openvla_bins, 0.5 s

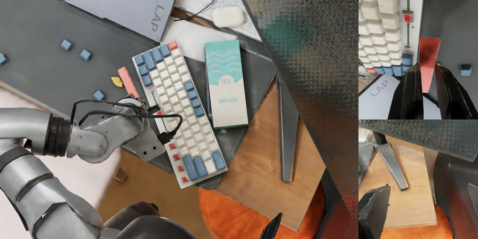R 212 197 846, 48 -73 48, 86 51 -9, 80. L -82 -28 940, 6 -22 97, -87 46 16, 14. Camera 977, 0 -23 -97

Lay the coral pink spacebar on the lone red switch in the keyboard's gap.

128 128 128 128 128 128 255 139 146 130 129 130 136 28
